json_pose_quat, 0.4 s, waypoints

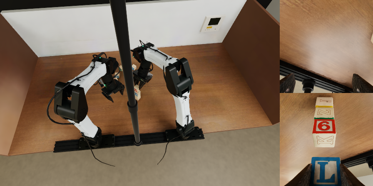R 282 -14 142, -33 31 -89, -69 -72 0, 30. L 221 116 143, -21 -18 -96, 62 -78 1, 70. Camera -196 8 865, 51 -3 -86, -9 -100 -1
{"right": {"position": [0.282, -0.014, 0.142], "rotation": [0.086, -0.902, 0.364, 0.216], "gripper": 0.030}, "left": {"position": [0.221, 0.116, 0.143], "rotation": [0.049, 0.935, 0.326, -0.130], "gripper": 0.070}}

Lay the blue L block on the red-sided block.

{"right": {"position": [0.279, -0.008, 0.145], "rotation": [0.098, -0.894, 0.365, 0.241], "gripper": 0.019}, "left": {"position": [0.222, 0.120, 0.140], "rotation": [0.040, 0.936, 0.325, -0.129]}}
